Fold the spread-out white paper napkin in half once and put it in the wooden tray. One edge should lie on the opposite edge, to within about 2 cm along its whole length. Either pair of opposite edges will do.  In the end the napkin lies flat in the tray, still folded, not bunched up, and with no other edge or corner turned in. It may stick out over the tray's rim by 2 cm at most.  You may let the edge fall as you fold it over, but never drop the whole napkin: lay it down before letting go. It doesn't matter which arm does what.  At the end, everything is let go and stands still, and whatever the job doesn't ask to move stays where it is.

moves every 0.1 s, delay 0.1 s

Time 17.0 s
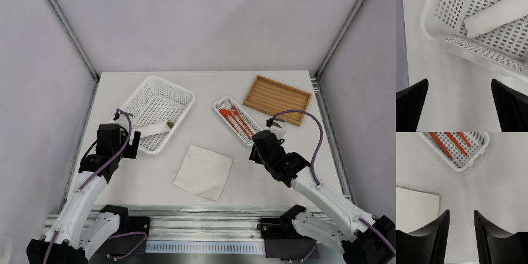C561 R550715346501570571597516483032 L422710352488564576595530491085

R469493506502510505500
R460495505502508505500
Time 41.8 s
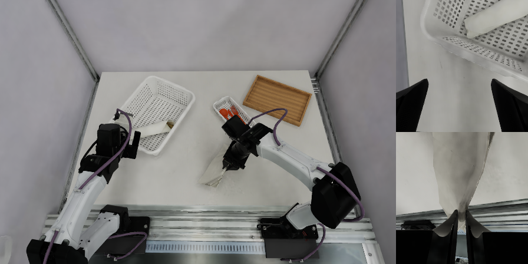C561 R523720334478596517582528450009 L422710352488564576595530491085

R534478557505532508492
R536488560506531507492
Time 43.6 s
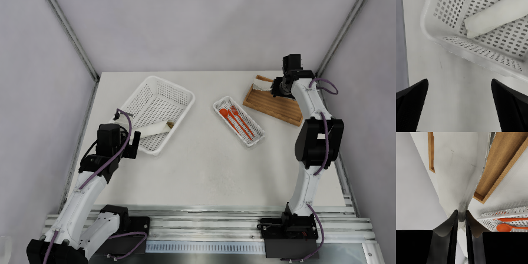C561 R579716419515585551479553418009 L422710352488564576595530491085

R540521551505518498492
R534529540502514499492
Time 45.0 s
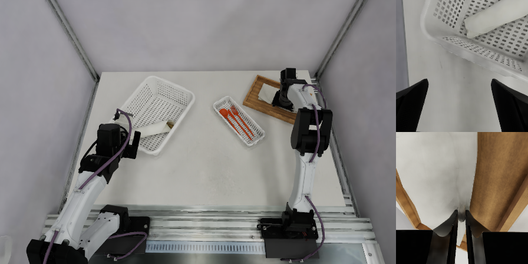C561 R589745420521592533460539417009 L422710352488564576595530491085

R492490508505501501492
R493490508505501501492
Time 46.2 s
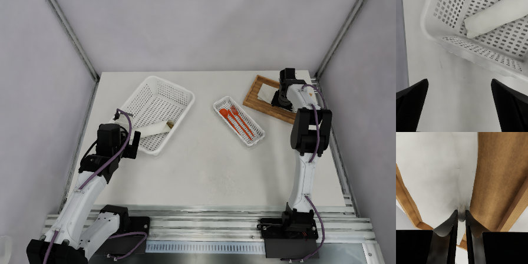C561 R588745421521592534460540417009 L422710352488564576595530491085

R496491505504501501492
R498491504503500501492
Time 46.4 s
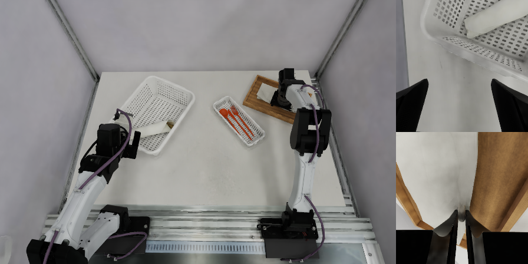C561 R587745421521591535460541418009 L422710352488564576595530491085

R501491503
R501491503
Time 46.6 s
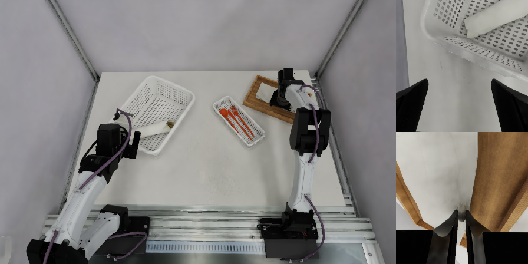C561 R587745421520591535460541418009 L422710352488564576595530491085

R502491503
R502491503
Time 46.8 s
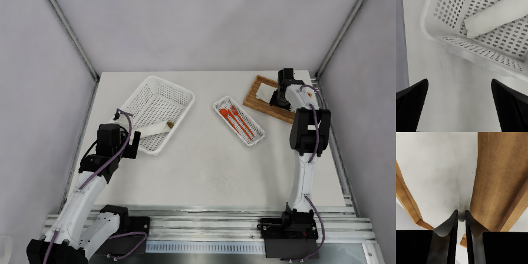C561 R587745421520591536460541418009 L422710352488564576595530491085

R502491503
R502491503
R502491503
R502491503
R502491503502501499522
R502492503502501499522
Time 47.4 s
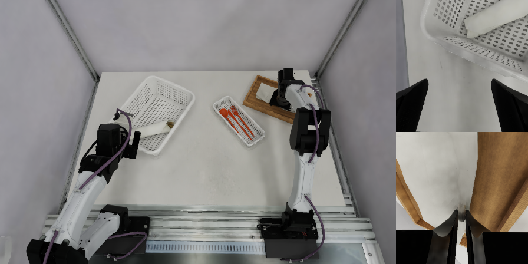C561 R586745421520591536460541418009 L422710352488564576595530491085

R502494502502501499520
R502496502
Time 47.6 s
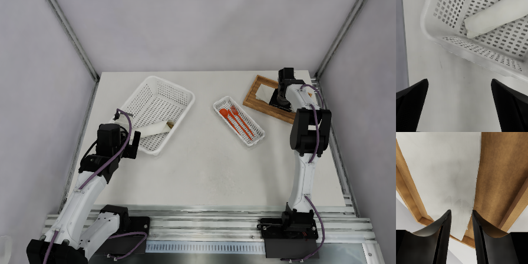C561 R586744422520591537460542419028 L422710352488564576595530491085

R502497501
R502499500
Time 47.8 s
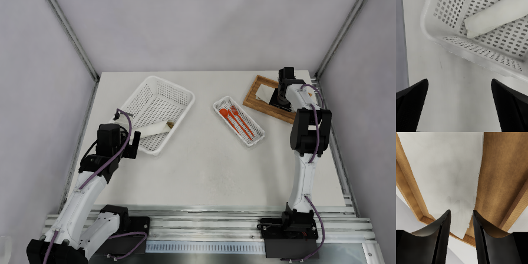C561 R587743422520591537459542419029 L422710352488564576595530491085

R502500500
R501484497
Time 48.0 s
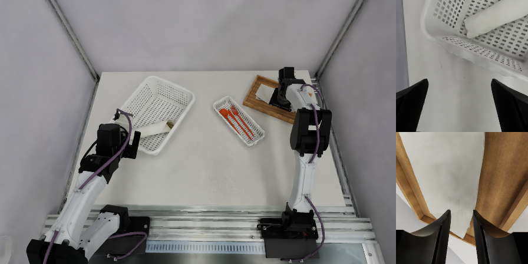C561 R587743422520590538459543419029 L422710352488564576595530491085

R500469494
R498455482500495496500
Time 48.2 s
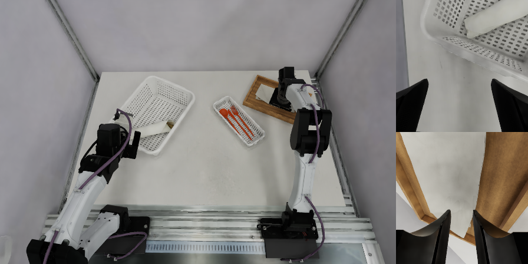C561 R587742422520590538459543419029 L422710352488564576595530491085

R496446473500490492500
R493448459500481486500
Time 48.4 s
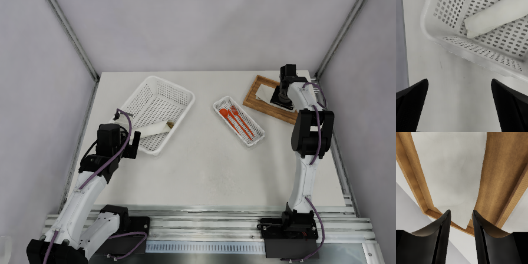C561 R586735421520590539460544420029 L422710352488564576595530491085

R491459447498475481500
R491477437497471477500
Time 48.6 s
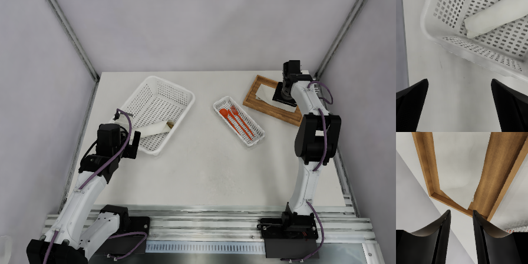C561 R584724415521587544468548418029 L422710352488564576595530491085

R493485438499470475500
R494491437500470475500
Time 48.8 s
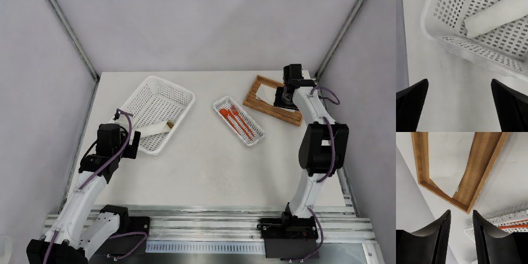C561 R582719404522586546484549415029 L422710352488564576595530491085

R494492439502470475500
R494493441503471475500
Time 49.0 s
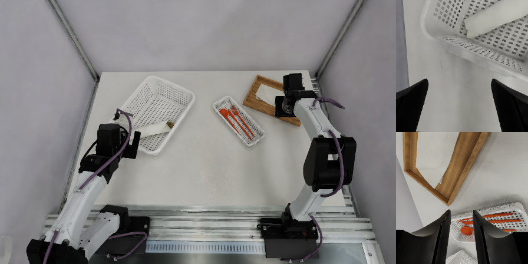C561 R580717392523584549501550414029 L422710352488564576595530491085

R494495441503471475500
R494495441502471475500
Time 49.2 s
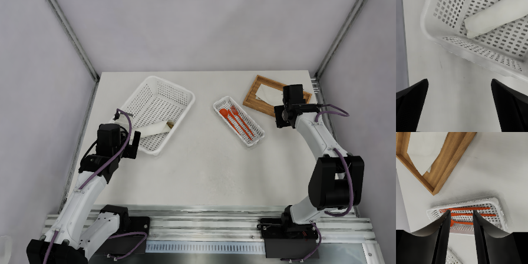C561 R578715381523581554518552416029 L422710352488564576595530491085

R495496440502472475500
R495497439501472475500
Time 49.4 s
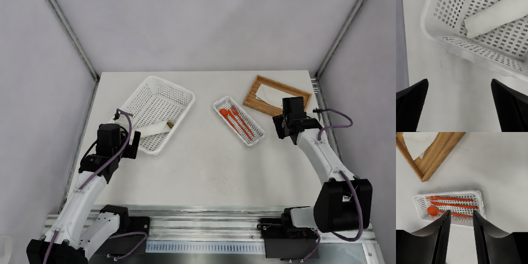C561 R576713370522577560534552421029 L422710352488564576595530491085

R495499437500473475500
R499503458498481480500
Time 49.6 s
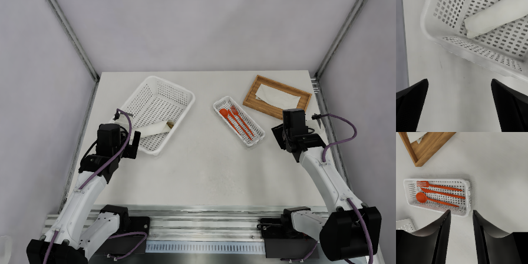C561 R573710360520572567549551430029 L422710352488564576595530491085

R504510476495489485500
R509516493492496489500
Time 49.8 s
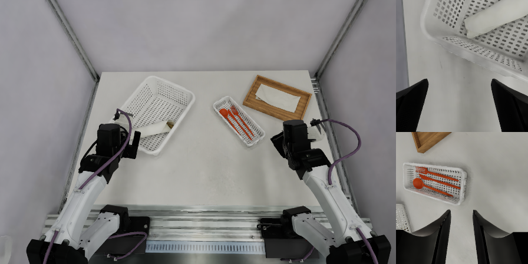C561 R571707353517567573560551439029 L422710352488564576595530491085

R509521497490499491500
R508520497491500492500
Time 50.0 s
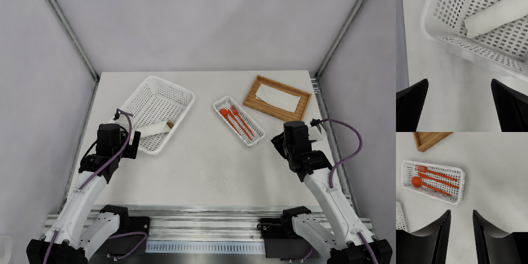C561 R572708353518567572563549439029 L422710352488564576595530491085

R508515498493501493500
R507515498493501494500
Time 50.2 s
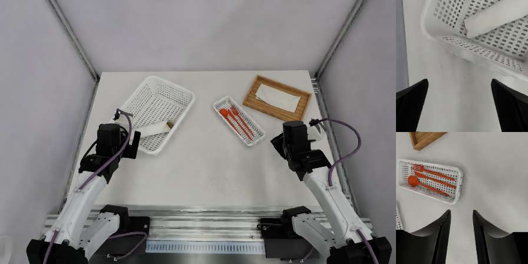C561 R572708353518568571563548439029 L422710352488564576595530491085

R507515498493500494500
R506515498493500494500
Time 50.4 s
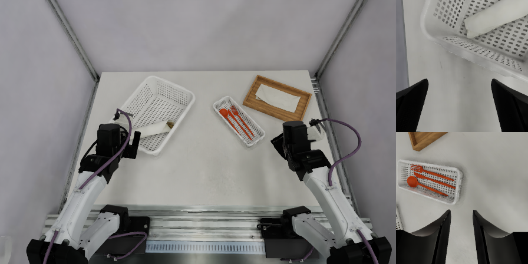C561 R572708353519568571563547439029 L422710352488564576595530491085

R506515499494500494500
R506515499494500495500
R506515499494500495500
R506514499494500495500
R506514499494500495500
R506514499494501495500
R506513499494501495500
R506513499494501495500
R506514499494501495500
R506513499494501495500
R506513499494501495500
R506513499494501495500
R506514499494501495500
R506513499494501495500
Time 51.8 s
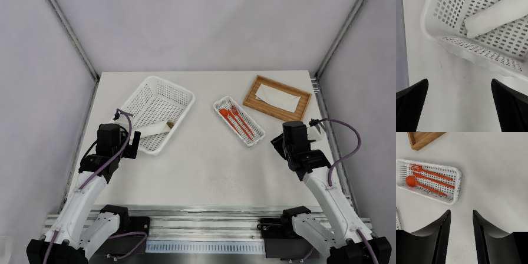C561 R572709352519568571564546438029 L422710352488564576595530491085

R505512499495500495500
R505510499496500496500
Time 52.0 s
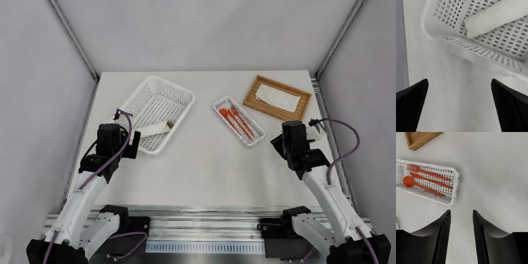C561 R573710352520569570564545438029 L422710352488564576595530491085

R504509499496500496500
R504509499496500496500
R504509499496500496500
R504509499496500496500
R504509499496500496500
R504509499496500496500
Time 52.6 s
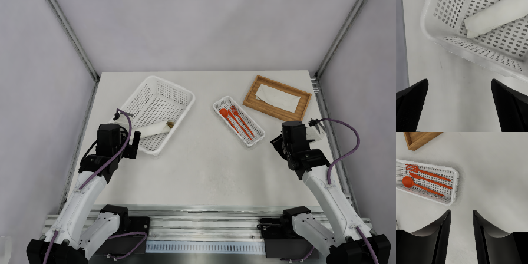C561 R573710352520569570564544437029 L422710352488564576595530491085

R503508499496500497500
R502506499497500498500
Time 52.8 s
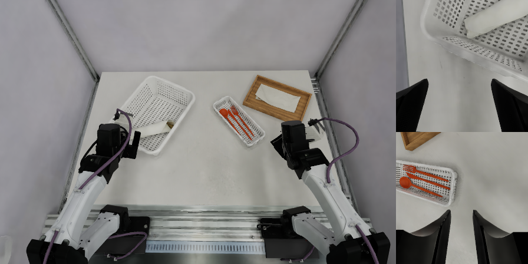C561 R573711352521570568565542437029 L422710352488564576595530491085

R501503499
hold
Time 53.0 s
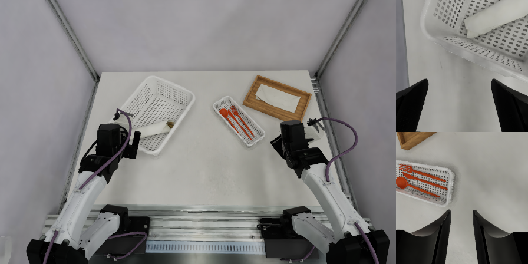C561 R573712352522571567565541436029 L422710352488564576595530491085

hold
hold
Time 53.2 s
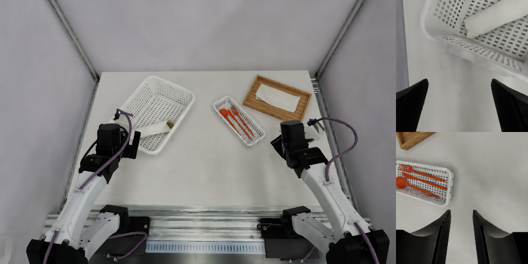C561 R574712352522571567565541436029 L422710352488564576595530491085

done
